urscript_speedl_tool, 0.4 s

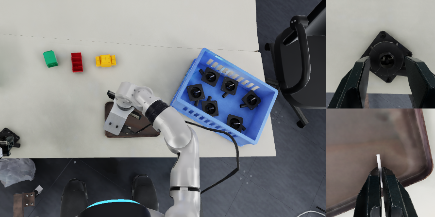R 25 845 171, -6 100 -3, -92 -4 40, 2. L -307 829 72, -1 91 42, 100 -1 4, 39. Camera 860, 18 96 21, 98 -18 0

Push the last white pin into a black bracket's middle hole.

speedl(in_tool([0.005, -0.013, -0.007, -0.06, -0.05, 0.96]), a=5) # right
rq_move(255) # right
speedl(in_tool([0.000, 0.000, 0.000, 0.00, 0.00, 0.00]), a=5) # left
rq_move(129) # left
